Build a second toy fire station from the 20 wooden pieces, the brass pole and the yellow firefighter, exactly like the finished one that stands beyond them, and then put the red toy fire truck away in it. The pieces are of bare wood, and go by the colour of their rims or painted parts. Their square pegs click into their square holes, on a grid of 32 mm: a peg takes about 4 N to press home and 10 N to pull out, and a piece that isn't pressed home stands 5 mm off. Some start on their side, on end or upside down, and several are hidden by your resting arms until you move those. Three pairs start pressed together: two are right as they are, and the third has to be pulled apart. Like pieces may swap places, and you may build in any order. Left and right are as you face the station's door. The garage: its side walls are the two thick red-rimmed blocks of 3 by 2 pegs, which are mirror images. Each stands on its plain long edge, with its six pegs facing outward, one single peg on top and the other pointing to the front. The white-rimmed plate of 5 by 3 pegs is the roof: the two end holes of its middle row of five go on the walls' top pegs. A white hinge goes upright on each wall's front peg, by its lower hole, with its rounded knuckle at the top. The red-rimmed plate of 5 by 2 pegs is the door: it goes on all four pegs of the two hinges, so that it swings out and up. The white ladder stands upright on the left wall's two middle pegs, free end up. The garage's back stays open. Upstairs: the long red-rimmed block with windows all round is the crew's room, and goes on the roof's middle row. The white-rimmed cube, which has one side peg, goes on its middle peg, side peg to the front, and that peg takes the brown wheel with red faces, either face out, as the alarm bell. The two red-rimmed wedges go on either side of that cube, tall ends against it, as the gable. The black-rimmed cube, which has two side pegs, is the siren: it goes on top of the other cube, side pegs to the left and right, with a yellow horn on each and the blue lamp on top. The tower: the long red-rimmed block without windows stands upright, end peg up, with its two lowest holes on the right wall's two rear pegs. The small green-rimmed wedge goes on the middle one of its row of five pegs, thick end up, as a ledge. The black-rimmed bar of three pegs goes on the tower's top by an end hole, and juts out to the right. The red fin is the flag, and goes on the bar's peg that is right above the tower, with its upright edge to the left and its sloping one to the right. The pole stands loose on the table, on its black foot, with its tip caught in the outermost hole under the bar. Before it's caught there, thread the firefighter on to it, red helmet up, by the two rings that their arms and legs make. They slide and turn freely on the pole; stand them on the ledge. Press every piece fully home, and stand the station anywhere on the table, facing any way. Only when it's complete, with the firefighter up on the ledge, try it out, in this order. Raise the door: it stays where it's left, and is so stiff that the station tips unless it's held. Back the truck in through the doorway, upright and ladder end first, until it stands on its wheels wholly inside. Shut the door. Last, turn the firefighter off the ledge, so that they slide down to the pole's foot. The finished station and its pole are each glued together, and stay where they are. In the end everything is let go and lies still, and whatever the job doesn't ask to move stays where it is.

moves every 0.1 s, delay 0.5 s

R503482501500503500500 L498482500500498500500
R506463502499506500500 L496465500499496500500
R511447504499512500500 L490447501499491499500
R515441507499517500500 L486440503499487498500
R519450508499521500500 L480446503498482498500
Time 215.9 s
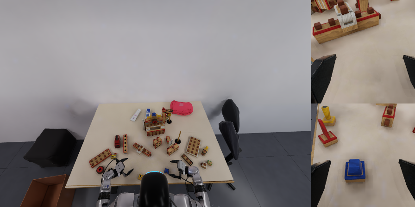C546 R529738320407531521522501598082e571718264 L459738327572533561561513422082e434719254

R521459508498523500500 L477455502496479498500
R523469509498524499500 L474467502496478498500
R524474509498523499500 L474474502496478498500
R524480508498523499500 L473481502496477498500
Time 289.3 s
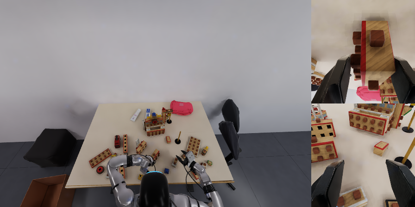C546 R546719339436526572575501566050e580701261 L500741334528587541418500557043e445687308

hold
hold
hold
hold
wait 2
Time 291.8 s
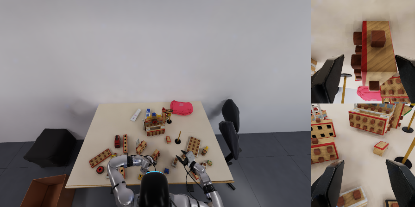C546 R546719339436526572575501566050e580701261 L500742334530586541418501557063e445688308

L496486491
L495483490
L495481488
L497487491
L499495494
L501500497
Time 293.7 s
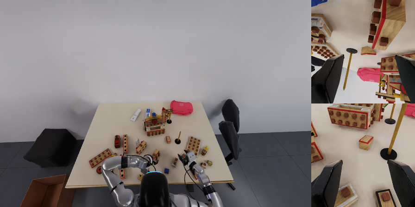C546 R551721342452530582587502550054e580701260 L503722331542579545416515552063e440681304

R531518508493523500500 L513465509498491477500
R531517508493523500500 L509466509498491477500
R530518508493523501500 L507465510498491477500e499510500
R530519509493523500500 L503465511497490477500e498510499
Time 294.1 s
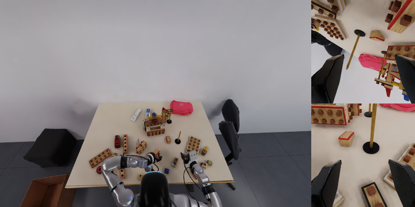C546 R558724345468533589594503533056e580702261 L509714332552570549417530546063e440681304

R530520510493522500500 L499465512497490477500
R529522511492522500500 L494465513497489477500
R529523513492522500500 L492468513497490477500
R524521515493518500500 L489470513496490478500
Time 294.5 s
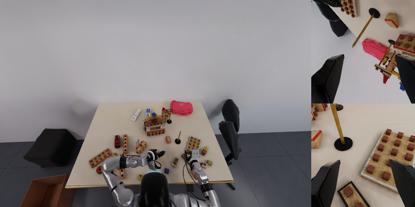C546 R569729349497540592600504502059e578706264 L514701335564554555424554536063e440682304

R521522516494515499500 L487470513496490478500
R514515509496509498500 L484472514495489478500
R507509503497504498500 L482473514495489478500
R502502500 L478476514495489478500
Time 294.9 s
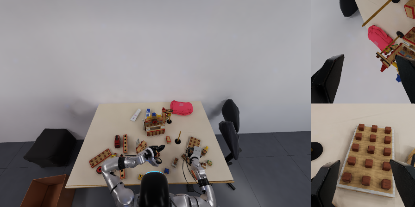C546 R579734354521545587597504475059e576710272 L513690339569538561438574525063e439685304

L475477513495489479500
R499498502 L473479513495489479500
R499499501 L472480513495489479500
R499499501 L470482513495489478500
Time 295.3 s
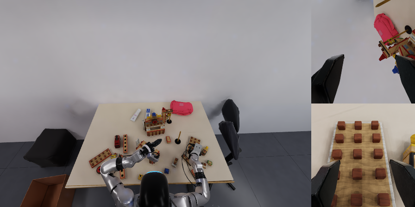C546 R585740359533550580591503460059e572713280 L510682343570526567454587515063e438686303

R498498502 L468484512495489479500
R499499501 L466487511495489479500
R498499501 L464489511495489479500
R498499502 L463492510495489479500
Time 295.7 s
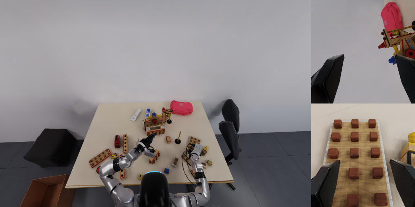C546 R586740359535551579591502458059e572713280 L501674348565513575478598502063e435689300

R498499501 L462493509495488480500
R498499501 L462496508494489480500
R498498502 L461497507494489479500e500519493
R498498502 L460501505494489479500e501520492
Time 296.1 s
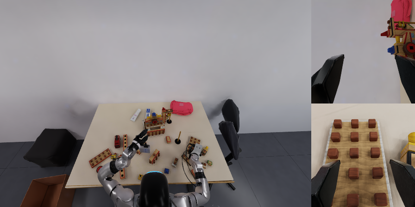C546 R586740359535551579591502458059e572713280 L490671352557504582504600493063e433693297

R498499501 L458503504494488480500
R498499501 L458506503494488481500
R498499501 L459508502494489480500
R498498502 L458510500495488480500
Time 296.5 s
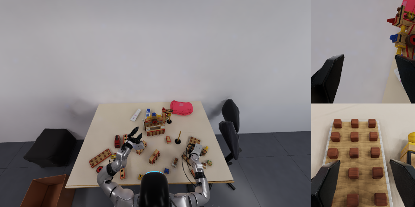C546 R586740359535551579591502458059e572713280 L477670355546498589529595487063e431698294

R498498502 L459513499495488480500
R499499501 L460515496494489481500
L460516495494489481500
R499499501 L474511496496493488500
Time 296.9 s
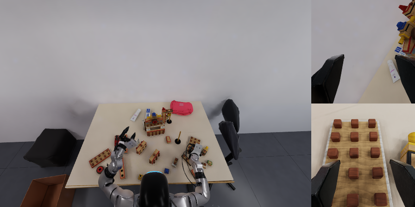C546 R586740359535551579591502458059e572713280 L463672357533496594553583485063e432705291

L476514495496493488500
L473517493495492486500
L478515494496493489500
L478515492496493488500
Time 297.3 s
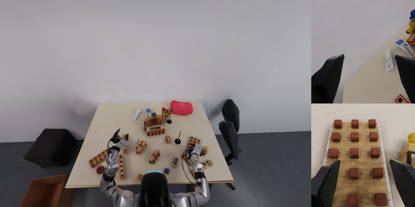C546 R586740359535551579591502458059e572713280 L449677356518497598574566488063e433711287

L475520491495492486500
L480517492496494489500
L480517490496494489500
L477521488496492487500
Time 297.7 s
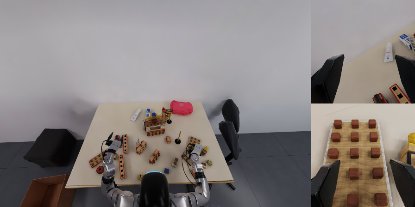C546 R586740359535551579591502458059e572713280 L439682354508499600586551493063e435715284

L482519490496494489500
L482519488496493489500
L481520487496493488500
L484520488496494489500
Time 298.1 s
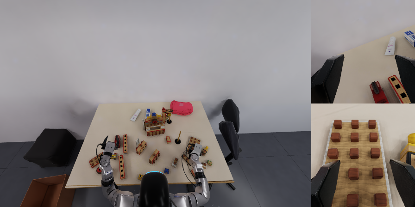C546 R586740359535551579591501459059e572713280 L431687351499502600593537500063e436718282

L487515488497495491500
L490515489497496492500
L491515490497496492500
L494512492498497494500
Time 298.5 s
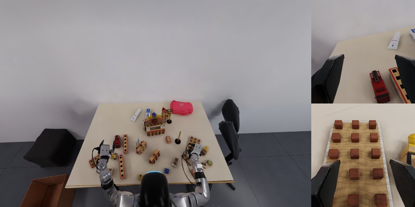C546 R586740359535550579591501459059e572713280 L423694347490507599597522508063e438721280

L498509495498499497500
L499507496498499498500
L500506496498500498500
L499507496498500498500
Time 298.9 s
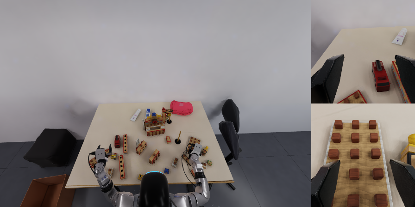C546 R586740359535550579591501459059e572713280 L417700343483511598598509516063e440724278

L500507496498500498500
L500508496498499498500
L501507497498500498500
L502505498
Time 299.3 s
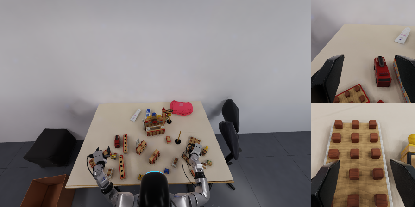C546 R586740359535550579591501459059e572713280 L414702341480513597598502520063e441725277

L503502500
L504502501
L504502501
L505501501
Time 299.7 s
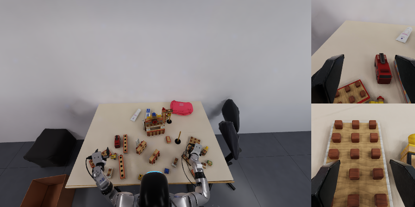C546 R586740359535550579591501459059e572713280 L413704339479515597598498522063e442725276

L505501501
L505501501
L505501501
L505501501
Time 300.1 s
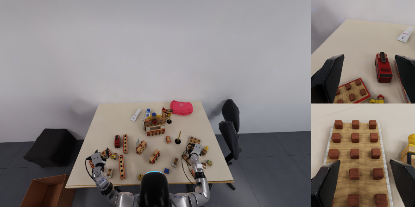C546 R586740359535550579591501459059e572713280 L412705338478515596597497523063e442726276

L505501501
L505501501
L505501501
L504500501
L502500501
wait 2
R503504506
R506507511
R507508509
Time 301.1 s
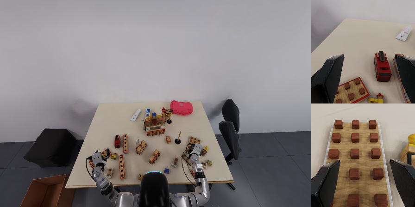C546 R586740359535550579591501459059e572713280 L413705339479516596598498522063e442726275

R508509506
R506507507
R506506508
R505505504
R505505503
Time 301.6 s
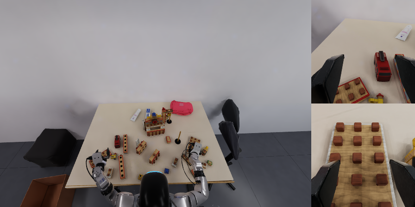C546 R586741362534550579591502459059e571713282 L413705339479516597598498521063e442726275

R504504505
R504503506
R504504504
R504504504
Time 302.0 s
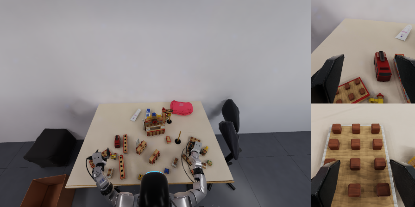C546 R588743364535551579591501459059e569713285 L413705339480516597598499521063e442726275

R502503503
R502501501
hold
hold
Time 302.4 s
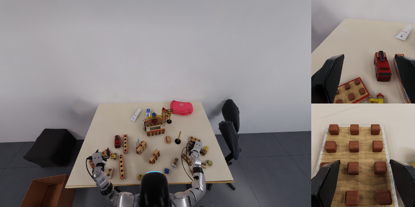C546 R589744366535551579591501459059e568712287 L413705339480516597598499521063e442726275

hold
R500500500500500499460
R500500500500500499460
R501500500500500499460
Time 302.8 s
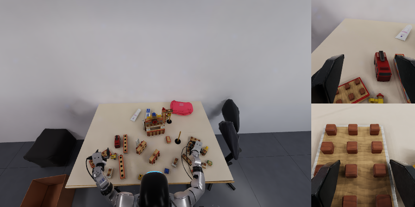C546 R590745367535551579591501459059e568712289 L413705339480516597598499521063e442725275

R500500500500500500460
R501500500500500500460
R500500500500500500460
R501497500
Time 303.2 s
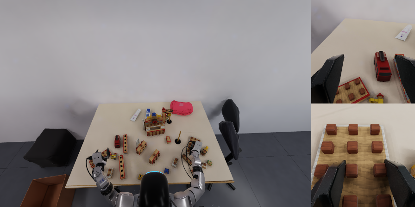C546 R590745367535551579591501459046e568712289 L413705339480516597598499521063e442725275

R501494500
R500489500
R501484500
R501480500
